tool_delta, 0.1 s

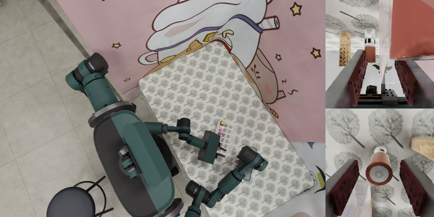R 401 1091 -50, 4 100 0, -31 1 -95, 38. L 322 1086 -3, 80 53 -26, 31 0 95, 25. Camera 1160, 0 98 22, 100 0 0

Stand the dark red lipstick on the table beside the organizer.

R501500489500500500499 L497500489500500500501
